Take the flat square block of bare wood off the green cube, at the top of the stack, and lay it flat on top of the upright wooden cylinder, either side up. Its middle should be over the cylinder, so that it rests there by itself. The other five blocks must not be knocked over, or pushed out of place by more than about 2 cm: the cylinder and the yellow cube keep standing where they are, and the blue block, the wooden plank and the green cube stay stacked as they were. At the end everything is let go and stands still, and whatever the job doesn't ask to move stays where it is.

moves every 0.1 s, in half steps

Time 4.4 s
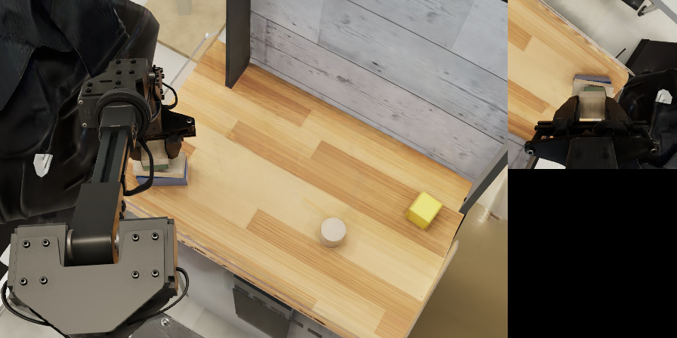C568 R473696335500600500400500490029

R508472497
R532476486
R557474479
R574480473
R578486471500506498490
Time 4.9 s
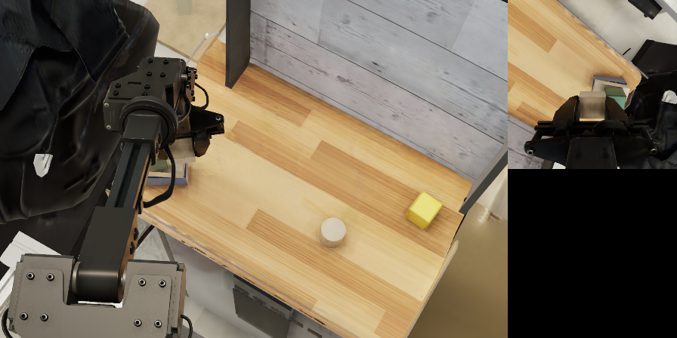C568 R483691333500600503401501487029

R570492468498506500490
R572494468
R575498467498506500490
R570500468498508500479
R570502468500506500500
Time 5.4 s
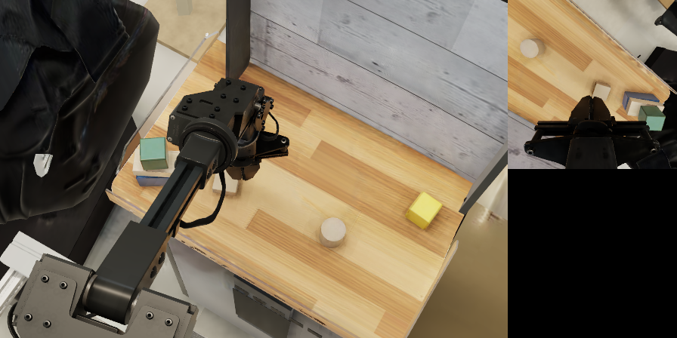C568 R499691326501600501401501488000

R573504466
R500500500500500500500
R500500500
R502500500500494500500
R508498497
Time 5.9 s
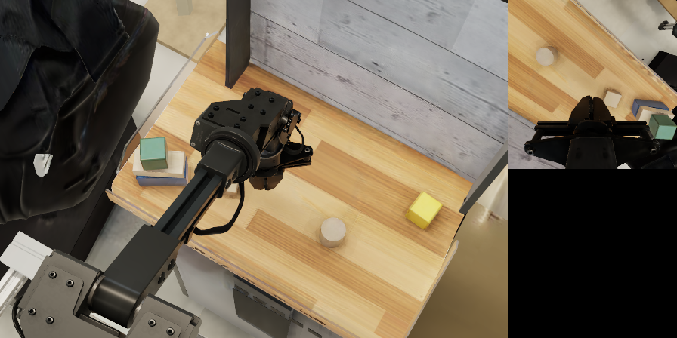C568 R504691324500600501401501486000

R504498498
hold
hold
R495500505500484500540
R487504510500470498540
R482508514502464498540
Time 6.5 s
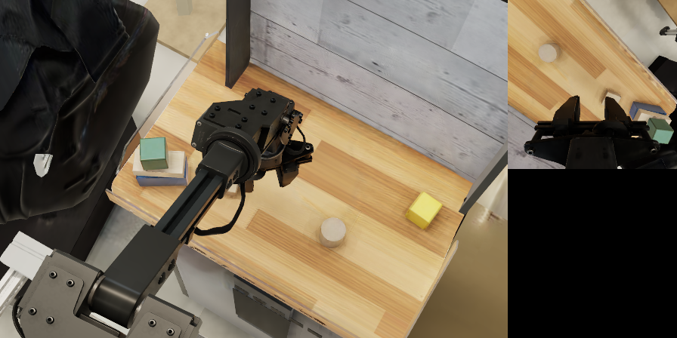C568 R504691324501600502403501475035

R484512516500462500522
R482516514498462500509
R482516514500460500500
R482516514500460498500
R480518514500462500500
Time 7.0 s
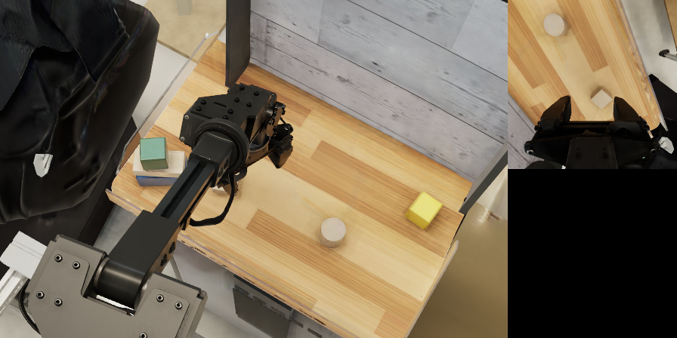C568 R500694328501600503417502444050

R482520512498460500500
R482522512498460500500
R482522512500462500500
R483520510500462500500
R485522508498462500500
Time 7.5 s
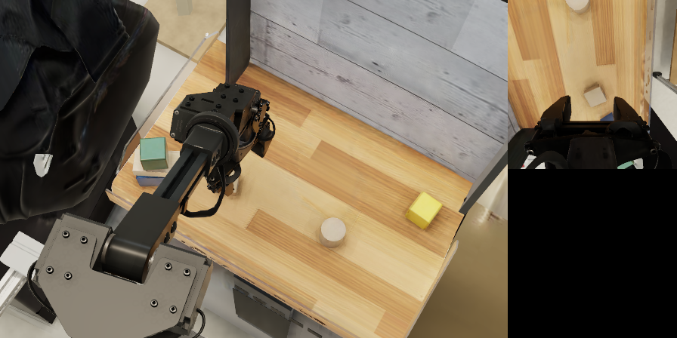C568 R497699331501600503442503419050

R485522508498462500500
R485524508498462500500
R485524508498462500500
R487524507500460500500
R489524505500462500500
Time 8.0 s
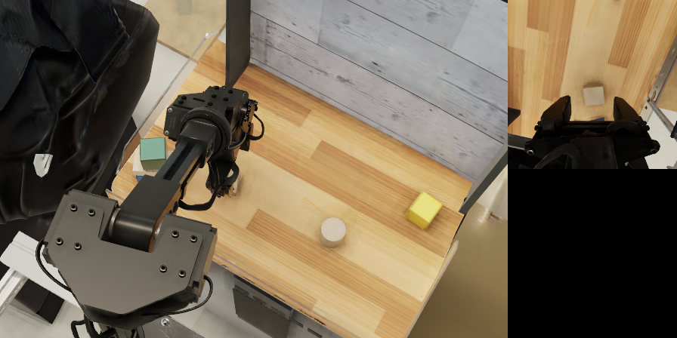C568 R495704333501600503473503404050

R494516501498480500500
R494516499498494500500
R496516500
R496518500
R498518500
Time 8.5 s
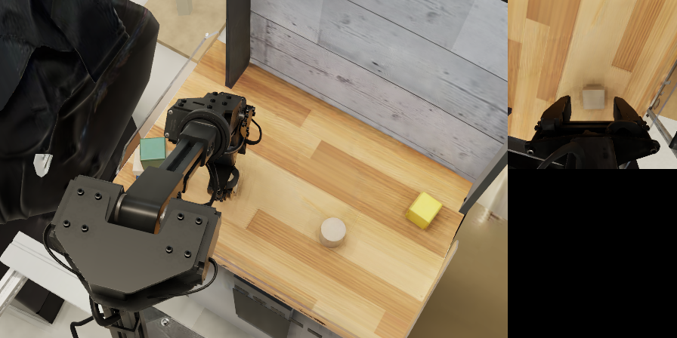C568 R494708333501600503478503403050

R498518500
R498516500
R496510498
R496504498
hold
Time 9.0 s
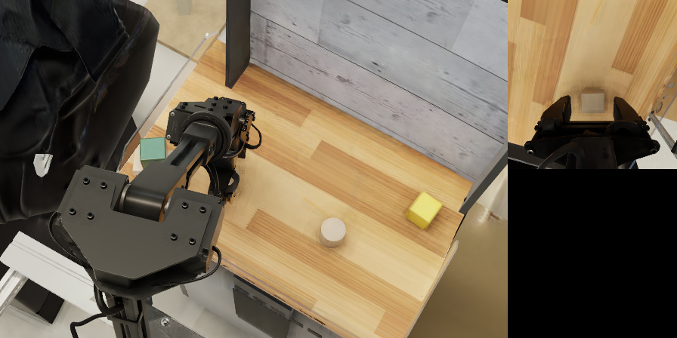C568 R494711333501600502478503402050

hold
hold
hold
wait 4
R498512500
R498522502
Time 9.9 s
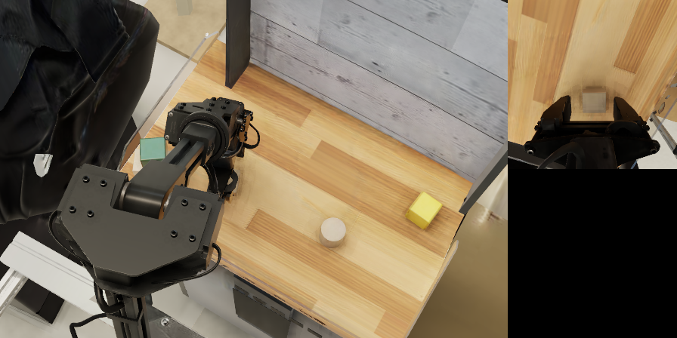C568 R494712333501600503479503402050

R496526500
R496524498
R496518500
R498512498
R500506500500500500460
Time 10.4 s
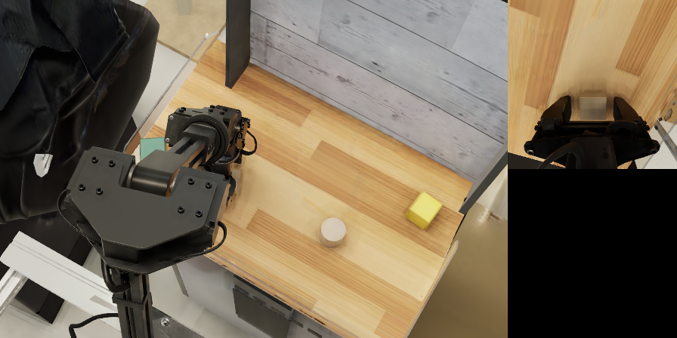C568 R493716333501600503480503402044

R500502500500500500460
R500502500500500500462
R500502500500502500471
R500502498498502500471
R500502498498500500471
R500486498
R500468500
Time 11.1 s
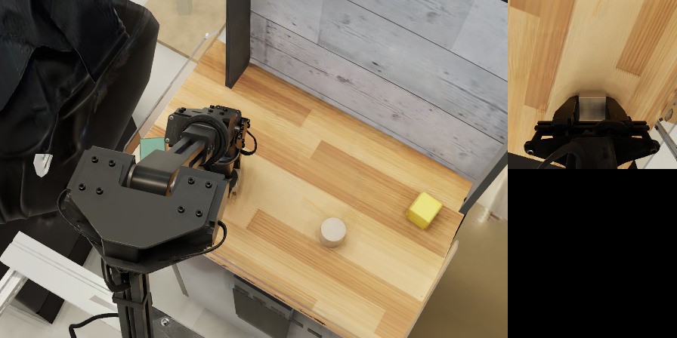C568 R493716333501600502480502402030

R504464498
R508464499
R530456485502510500490
R551446474502522500490
R564448469502530498490
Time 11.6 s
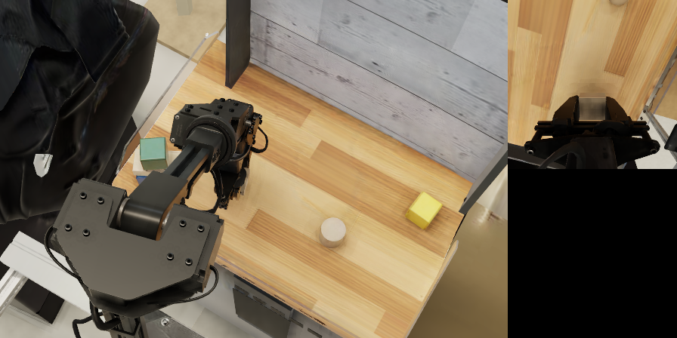C568 R496708330501600501476501403030

R569456464502532498490
R556466469500526500490
R558470467500528500490
R565470466500530498490
R558472469500526498490
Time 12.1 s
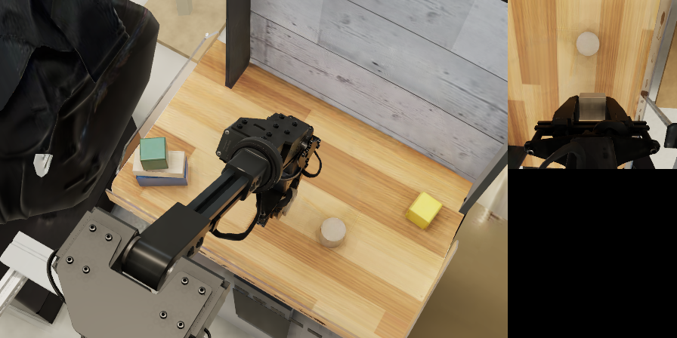C568 R510701321500600500452500412030

R558478467500526500490
R560482467500526500490
R558484469502524498490
R543492475500518498490
R532500482500514500490
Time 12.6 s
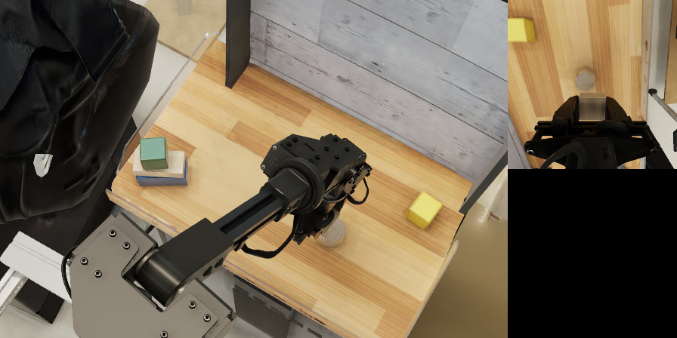C568 R521699315500600501438501422030

R522510489500510500490
R517514492500508498490
R510512497
R508510497
R506512499
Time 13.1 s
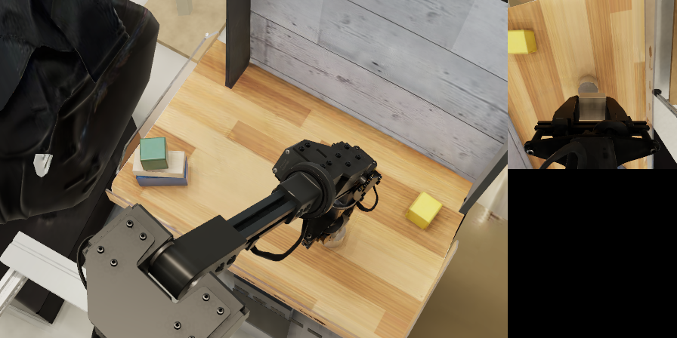C568 R523702315501600501435502424030

R506512499
R506512499
R506512499
R506510497
R504506497
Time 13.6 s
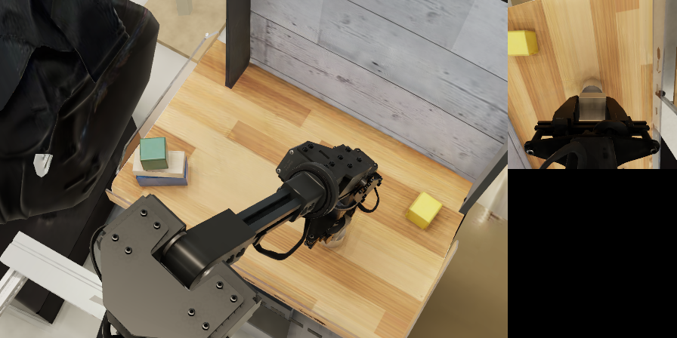C568 R524704316502600502435503424030

R502500496
R502498496
R504498497
R504498498
R502498498
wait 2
R506506503
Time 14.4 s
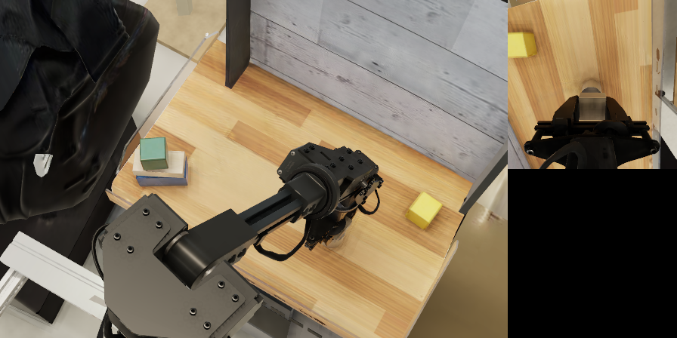C568 R524705315502600502435503424030

R508512503
R507514505
R507514505
R505510505
R504506502
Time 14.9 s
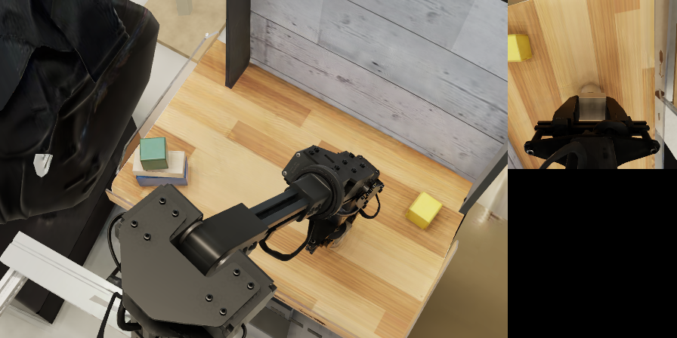C568 R525708315501600500434501425030

R502504502
hold
R502502502500500500522
R502502502500500500522
R502500500500500500518
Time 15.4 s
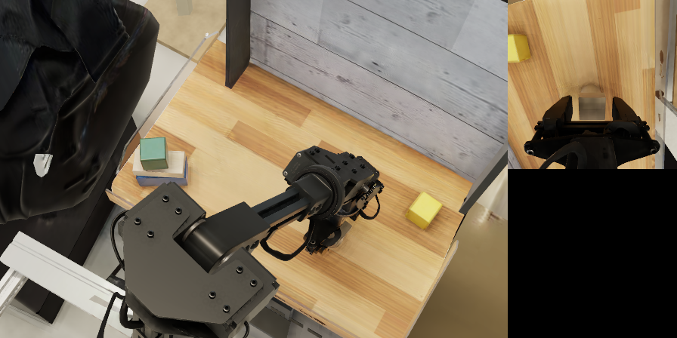C568 R525709315501600500434500425048

hold
hold
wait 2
R502478502
R502456502
R498424500
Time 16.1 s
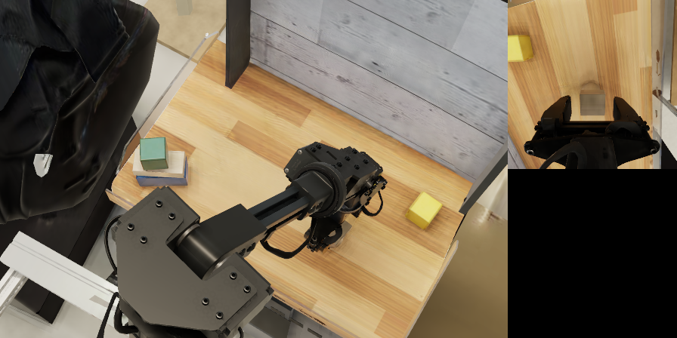C568 R525704315499600499434499425050

R498398500
R502430502
R500474502
R496496498
R496498498
R494500497
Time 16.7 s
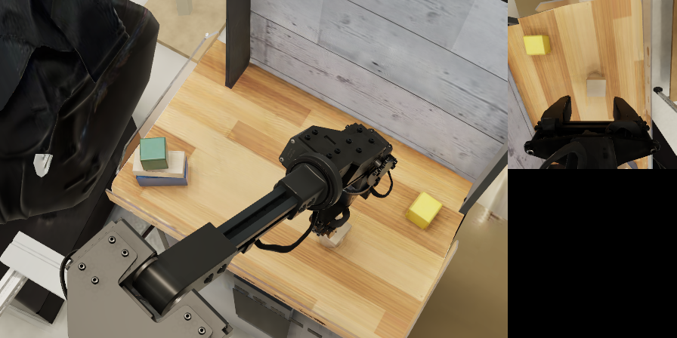C568 R525693316502600502434502425050

R494500497
R496500498
hold
hold
hold
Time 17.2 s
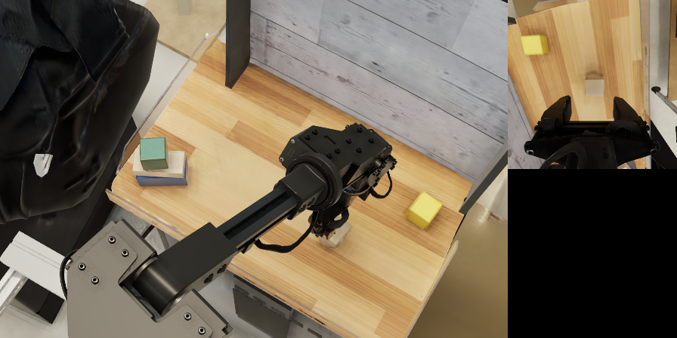C568 R525693315501600501434501425050

hold
hold
hold
hold
hold
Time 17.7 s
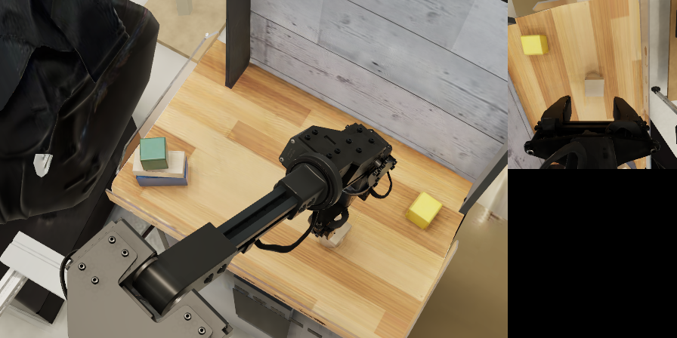C568 R525693315501600501434501425050

hold
hold
hold
hold
hold
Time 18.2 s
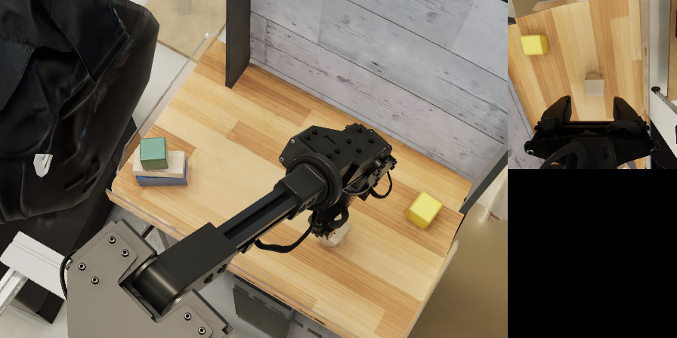C568 R525693315501600501434501425050

done
